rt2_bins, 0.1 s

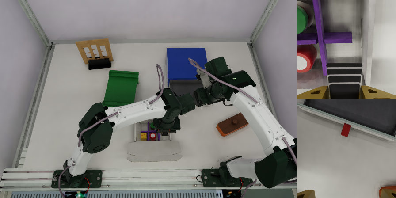R 267 -209 195, 33 13 -93, 32 -95 -2, 47. L 177 -58 88, 1 0 -100, 0 -100 0, 23. Camera -168 6 954, 50 0 -87, -1 -100 -1

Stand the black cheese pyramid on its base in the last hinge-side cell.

0 128 128 128 128 128 128 124 127 128 127 127 128 128 205
